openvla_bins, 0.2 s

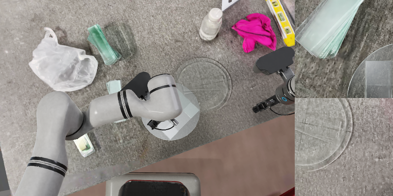R 360 24 817, 3 24 97, 91 -40 7, 47. L 40 71 860, 2 24 97, 71 -69 15, 38. Camera 880, -2 -23 -97

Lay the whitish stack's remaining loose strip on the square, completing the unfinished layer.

128 128 128 128 128 128 194 128 128 128 128 128 128 206
